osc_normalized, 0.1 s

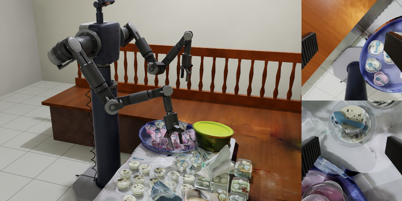R 559 -173 96, 28 -18 -94, -52 -85 1, 73. L 458 407 337, -5 1 -100, 64 -76 -4, 75. Camera 936 -1681 945, -32 88 -34, 94 34 0

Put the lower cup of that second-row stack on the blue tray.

[0.001, 0.002, -0.042, 0.002, -0.005, 0.001, -0.99, 0.000, 0.000, 0.000, 0.000, 0.000, 0.000, -0.99]
